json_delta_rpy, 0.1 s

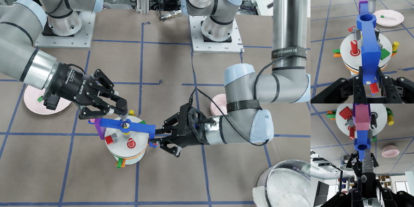R 594 -48 298, 12 82 -56, -99 15 1, 28. L 617 52 151, -13 -79 -60, -99 17 -1, 27. Camera 876 14 801, -50 5 -86, 1 100 5

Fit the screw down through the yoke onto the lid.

{"right": {"position": {"x": -0.5, "y": 0.0, "z": 0.0}, "rotation": {"roll": -0.1, "pitch": 0.1, "yaw": -0.1}, "grip": 0.00}, "left": {"grip": 0.00}}
